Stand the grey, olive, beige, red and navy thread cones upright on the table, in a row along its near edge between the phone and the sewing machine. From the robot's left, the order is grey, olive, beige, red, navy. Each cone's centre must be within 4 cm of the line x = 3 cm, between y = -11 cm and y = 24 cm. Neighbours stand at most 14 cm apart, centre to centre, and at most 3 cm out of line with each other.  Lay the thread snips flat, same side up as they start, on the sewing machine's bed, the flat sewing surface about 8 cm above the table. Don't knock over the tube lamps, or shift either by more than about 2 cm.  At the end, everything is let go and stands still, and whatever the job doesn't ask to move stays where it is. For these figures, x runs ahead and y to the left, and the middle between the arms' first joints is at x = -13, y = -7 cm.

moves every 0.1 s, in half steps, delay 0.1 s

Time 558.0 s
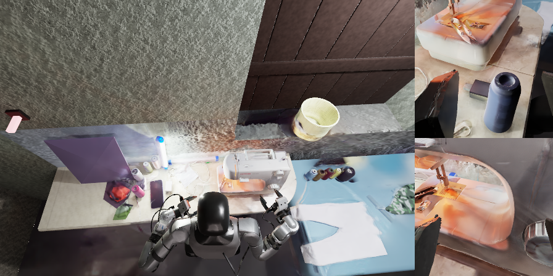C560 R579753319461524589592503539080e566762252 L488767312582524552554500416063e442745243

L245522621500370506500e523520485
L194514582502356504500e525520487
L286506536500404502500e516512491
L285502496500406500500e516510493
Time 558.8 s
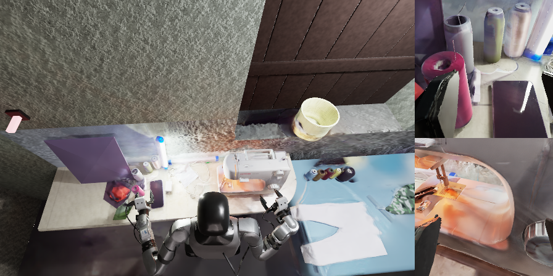C560 R579753319461524589592503539080e566762252 L412771322472524593596498529063e448750239

L465496484500486502500
L484496493500494502500
L486496495
L488494495
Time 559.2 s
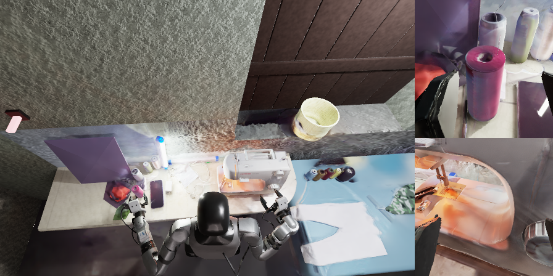C560 R579753319461524589592503539080e566762252 L409771320468524592594497534063e449750239

L488496495
L490498497
L494500496
hold
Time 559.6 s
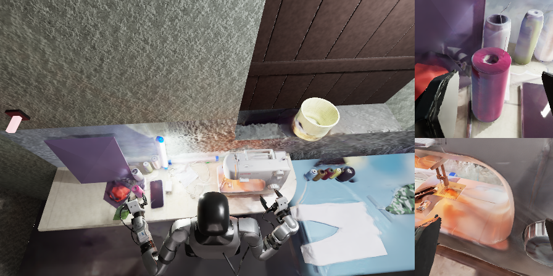C560 R579754319461524589592503539080e566762252 L408770320466524591594497535063e449750239

hold
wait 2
L491518515
L482536529
L478552539
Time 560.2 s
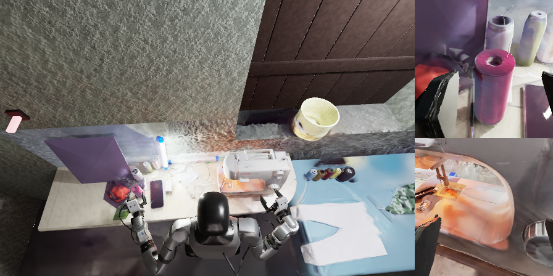C560 R579754319461524589592503539080e566762252 L406772322466523591593497536063e448752242

L480556539
L484552537
L488544533
L493530522
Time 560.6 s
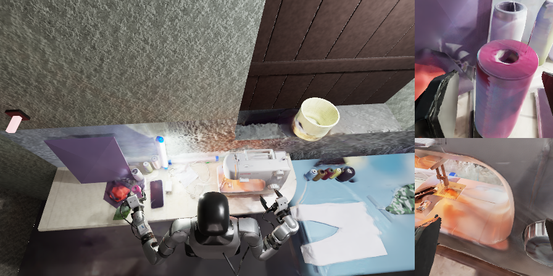C560 R579754319461524589592503539080e566762252 L402781329465524591593497537063e446758249

L497516514
L503504510498504502460
L505500510500504502460
L504498508500504502460
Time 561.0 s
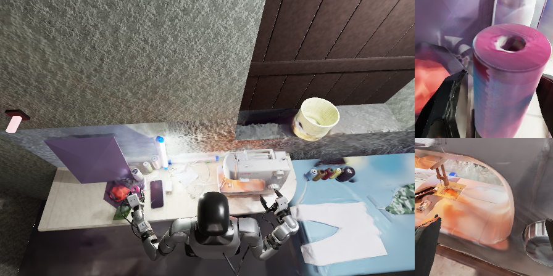C560 R579754319461524589592503539080e566762252 L401784329465525590593498537043e445759252

L504498508500502502460
L504498508500502502460
L506498508500504502460
L508474502
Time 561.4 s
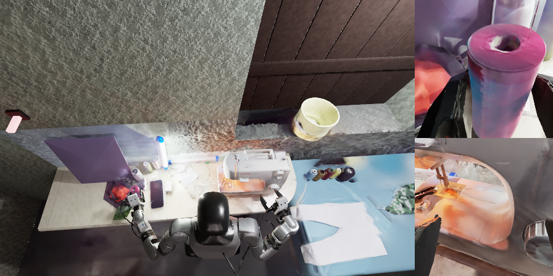C560 R579754319461524589592503539080e566762252 L401784330465525590593498536043e445758251

L510452493
L513426485
L515412483506500500490
L512436491506500500490
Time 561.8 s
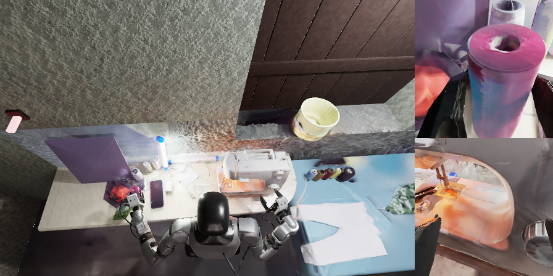C560 R579754319461524589592503539080e566762252 L404775327467527590594499535043e444755248

L506462502506500500490
L498484504
L496490502
L496490500
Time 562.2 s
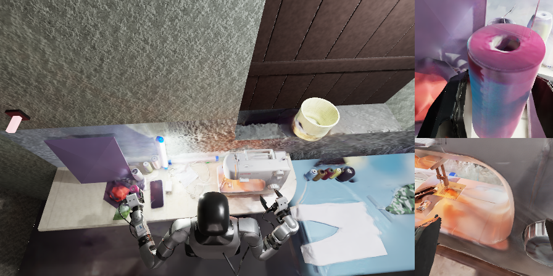C560 R579754319461524589592503539080e566762252 L405772327467526591594499534043e444752245

L496490500
L498492500
L500496500
hold
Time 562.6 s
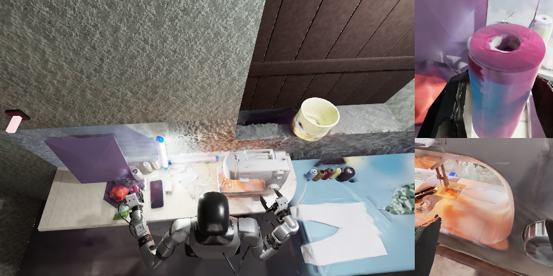C560 R579754319461524589592503539080e566762252 L404771327467525591594498535043e444752245

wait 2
L522500491500510500490
L545500479500520500490
L566500470502530500490
L574496470502536500490
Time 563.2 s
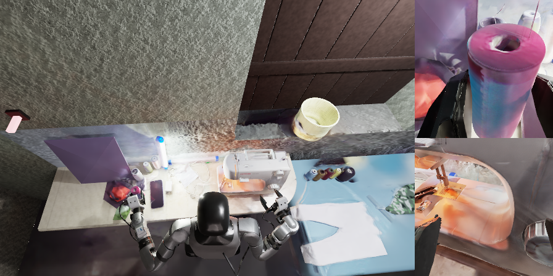C560 R579754319461524589592503539080e566762252 L410771323475525594597498526043e446750241

L561496478502530502490
L563498476502530500490
L570500470502532500490
L563504472500528500490
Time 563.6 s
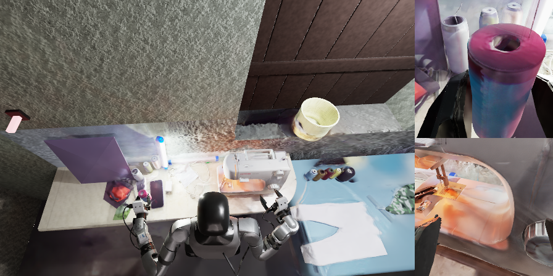C560 R579754319461524589592503539080e566762252 L421770318493524597600498507043e450747236

L565502474500530500490
L572504472500532500490
L563506472498528498490
L567506478498530498490
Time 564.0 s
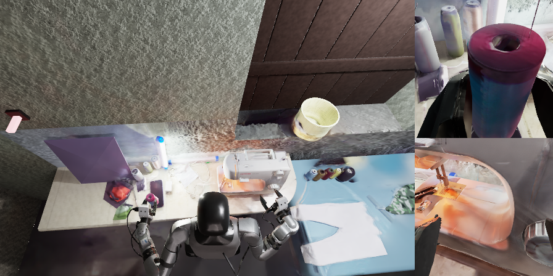C560 R579754319461524589592503539080e566762252 L432769314511523597599499489043e453745233

L575508478498534498490
L565508480500528498490
L569508484500528498490
L577510486498532498490
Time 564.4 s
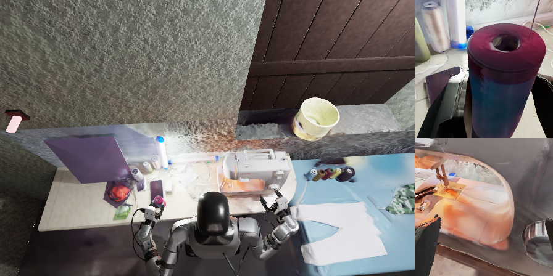C560 R579754319461524589592503539080e566762252 L443769311528523593596500471043e455744231

L567510486498526498490
L570510490498528496490
L578510493498532496490
L570510494496528496490
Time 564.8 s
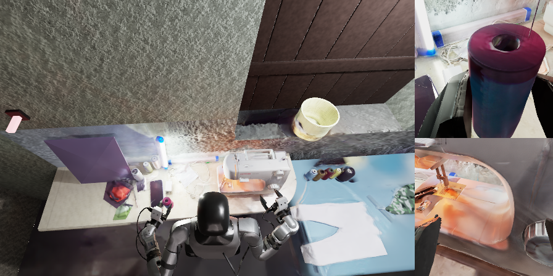C560 R579754319461524589592503539080e566762252 L455770310544523587589500454043e455743231

L574508496498528496490
L582510497498532496490
L572510498498528496490
L574510496496530496490
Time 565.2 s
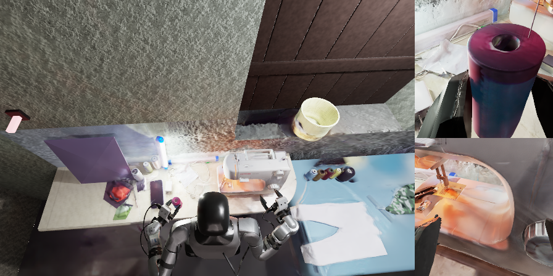C560 R579754319461524589592503539080e566762252 L467771310559523578580501440043e453744232

L582510495496532496490
L574510496496530496490
L576510494496530496490
L582512495496532496490
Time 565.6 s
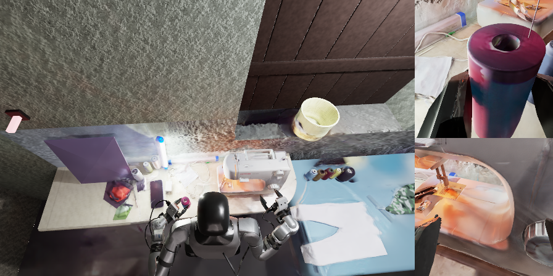C560 R579754319461524589592503539080e566762252 L478772310572524566567501426043e451747235

L568510494496526496490
L552524493496518496490
L542534492496514496490
L530542492496510496490
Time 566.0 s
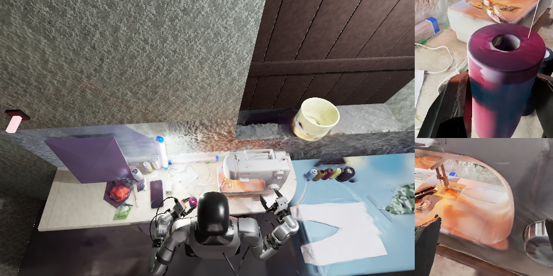C560 R579754319461524589592503539080e566762252 L487774311580524556557502418043e449750239

L520542491494504494490
L514536491496502494490
L512528493496502494490
L512524493
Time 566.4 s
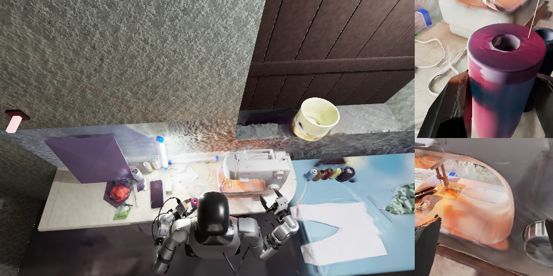C560 R579754319461524589592503539080e566762252 L488780311580524555556501417043e450754241

L512524493
L514518493
L514510493
L514504493498502496514
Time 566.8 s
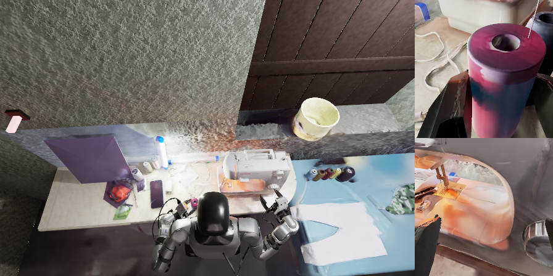C560 R579754319461524589592503539080e566762252 L488783311580524555556501417043e451755241

L514502493498502496509
L514502495498502496507
L514502493498502494500
L510502495
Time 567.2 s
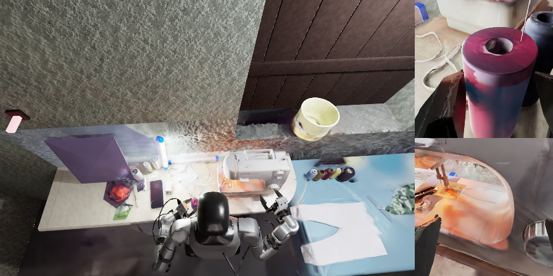C560 R579754319461524589592503539080e566762252 L489783310580524554556500417051e451755241

L506502498
L496484494
L485466489
L475438485
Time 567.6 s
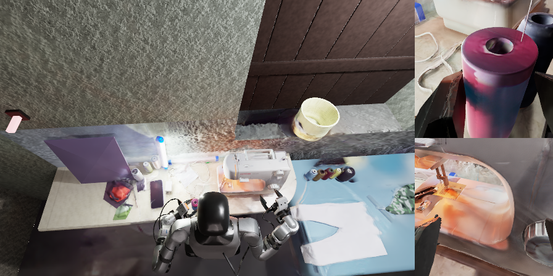C560 R579754319461524589592503539080e566762252 L489781308581524554556498417051e451752240

L469420486
L469416486
L471422488
L482448495
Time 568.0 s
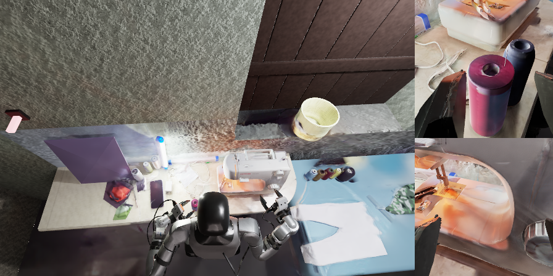C560 R579754319461524589592503539080e566762252 L483769305581524554556498417051e448744236

L492474500
L496490504
L498496502
L498496502
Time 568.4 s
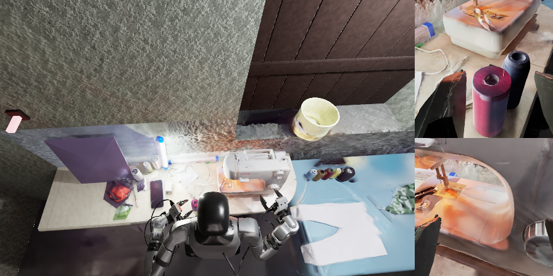C560 R579754319461524589592503539080e566762252 L483766305581523554556499417051e447741235

hold
hold
hold
hold
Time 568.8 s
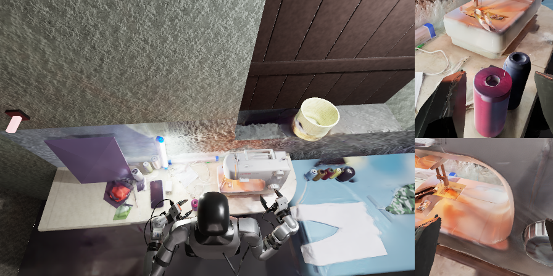C560 R579754319461524589592503539080e566762252 L482766305581523554556499417051e447741235

hold
L496502506500498502500e498502502
L483506523500488502500e498510506
L465512548502476504500e497522512
L442516573504460504500e495532520
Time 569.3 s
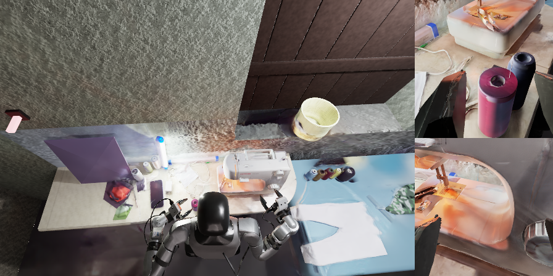C560 R579754319461524589592503539080e566762252 L480766309578523558560501420051e447744237

L417522595504446504500e496542528
L398522608504436504500e496548536
L380520613504428504500e497552544
L366518612502424502500e495550552
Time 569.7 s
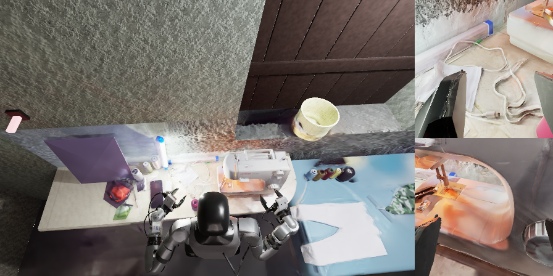C560 R579754319461524589592503539080e566762252 L465768328553521582584505445051e446751243

L356514607502420500500e495548560
L349512597500418498500e498546566
L352510581498420496500e500540568
L360510566496424494500e500534570
